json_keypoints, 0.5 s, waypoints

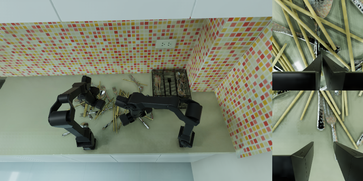R 134 -1 71, 7 0 -100, 44 -90 3, 32. L 260 282 21, 8 -6 -100, -46 -89 1, 1. Camera -192 -15 896, 54 1 -84, -2 -100 -3
{"right": {"points": [125.9, -1.3, 190.4, 122.6, 22.6, 70.0, 145.6, -24.1, 71.3]}, "left": {"points": [250.1, 289.0, 140.1, 254.9, 272.8, 20.8, 264.6, 291.7, 20.6]}}

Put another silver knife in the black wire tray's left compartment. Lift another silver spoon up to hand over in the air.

{"right": {"points": [150.9, 11.5, 148.1, 141.9, 29.0, 27.7, 162.4, -9.5, 28.5]}, "left": {"points": [252.2, 294.2, 140.4, 252.7, 269.1, 21.2, 271.5, 305.9, 20.7]}}
